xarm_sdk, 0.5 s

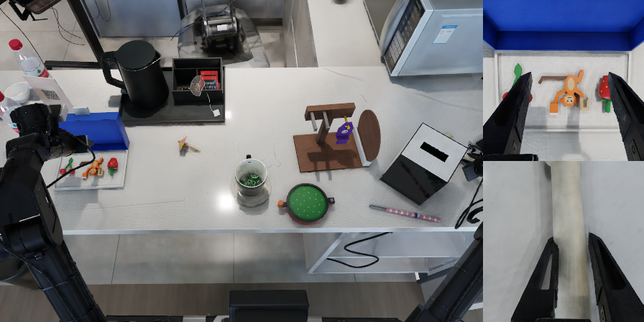R 510 -645 17, 72 6 -69, 38 -86 33, 24. L 490 482 123, 58 3 -81, 7 -100 1, 61. Camera 2 28 918, 48 1 -88, 1 -100 0
right.set_servo_cartesian([509.9, -645.0, 17.4, 154.6, -40.1, 41.0])
right.set_gripper_position(206)
left.set_servo_cartesian([489.9, 481.7, 123.1, 179.0, -35.5, 4.5])
left.set_gripper_position(515)

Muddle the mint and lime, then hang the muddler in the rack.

right.set_servo_cartesian([509.7, -645.4, 17.4, 154.6, -40.1, 41.0])
right.set_gripper_position(0)
left.set_servo_cartesian([454.4, 477.4, 115.2, 180.3, -29.6, 2.9])
left.set_gripper_position(521)
